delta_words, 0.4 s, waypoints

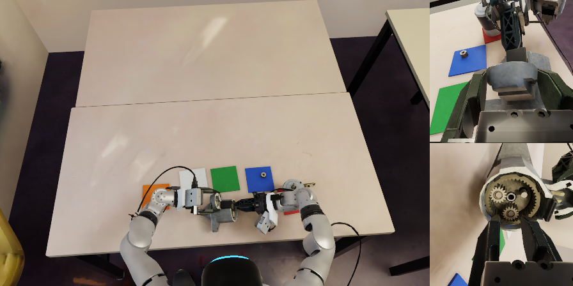R 75 1020 326, -90 43 4, -43 -90 13, 21. L 2 982 329, 96 28 7, 1 20 -98, 50. Camera 1085, 0 88 48, 100 0 0

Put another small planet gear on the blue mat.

R left 8 down 3 near 4 tipnear 1 tipleft 2 open 1 L right 0 tipaway 0 close 19
